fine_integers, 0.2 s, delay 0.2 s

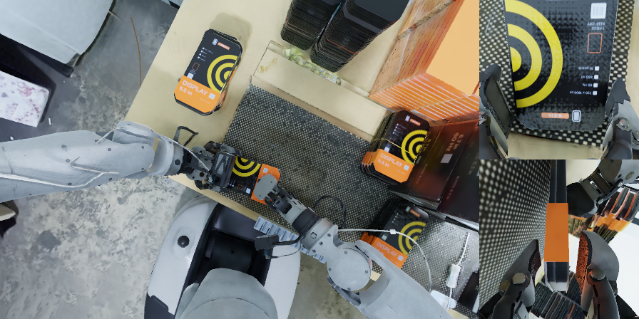R 285 32 72, 38 81 -45, 1 48 87, 34. L 286 114 31, 4 -81 -58, -100 -2 -5, 90. Camera 337 107 708, -2 -1 -100, 30 -95 0
28529,3155,7237,2874,24074,14164,3450,28638,11396,3099,16610,-16732,8999,9045

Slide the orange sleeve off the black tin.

28446,3189,7192,2762,24156,14358,2922,28626,11399,3089,16610,-16728,9004,7448
